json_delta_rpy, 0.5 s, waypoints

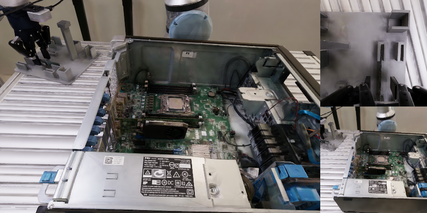R 121 -484 41, 0 0 -100, 95 -31 0, 38. Camera 680 -119 392, -69 6 -72, 4 100 5

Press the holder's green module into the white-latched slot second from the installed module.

{"arm": {"position": {"x": 0.0, "y": 1.1, "z": -6.5}, "rotation": {"roll": 0.1, "pitch": -0.1, "yaw": -0.2}, "grip": 0.00}}
